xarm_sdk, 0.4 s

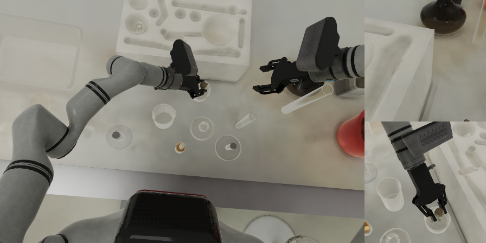R 408 -212 294, 15 47 -87, 96 -29 1, 53. L 437 -73 109, 22 -64 -73, -95 -32 0, 27. Camera 154 12 854, 20 -4 -98, 9 -99 6
right.set_servo_cartesian([408.1, -212.2, 293.6, 179.7, -29.5, 73.4])
right.set_gripper_position(690)
left.set_servo_cartesian([436.6, -73.4, 109.3, -179.7, -42.8, -71.7])
left.set_gripper_position(348)

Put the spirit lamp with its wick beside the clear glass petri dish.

right.set_servo_cartesian([408.1, -212.4, 293.5, 179.7, -29.5, 73.3])
right.set_gripper_position(698)
left.set_servo_cartesian([438.7, -76.9, 115.1, -179.7, -43.8, -71.5])
left.set_gripper_position(161)
